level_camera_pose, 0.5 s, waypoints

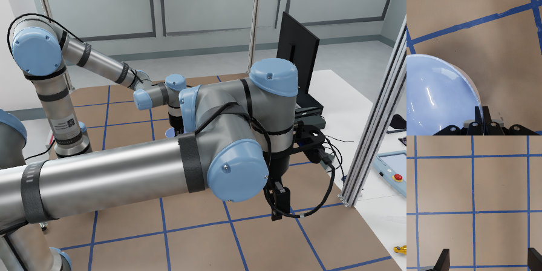R 142 520 458, 10 100 1, 19 -1 -98, 88. L -102 812 1050, 0 100 10, -6 10 -99, 3. Camera 915, 0 59 81, 100 0 0
R536630364510600501519499402088 L475703513500600510494510401003

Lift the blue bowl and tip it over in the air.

L487678495498592462496462408000
